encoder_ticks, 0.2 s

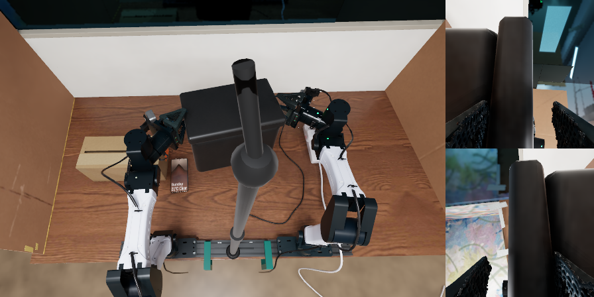R joints -6 85 64 28 -65 101, 411 -141 400, 53 85 2, -5 5 -100, 54. L joints 2 60 57 0 38 -90, 347 168 407, 82 -57 -5, 5 -1 100, 56. Camera -90 42 1019, 47 0 -88, -1 -100 -1
1983,3015,2778,2363,1313,3194,54,2066,2728,2691,2049,2477,1026,56

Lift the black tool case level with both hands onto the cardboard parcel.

2068,3002,2857,2287,1335,3185,52,2124,2754,2786,1976,2609,1021,54
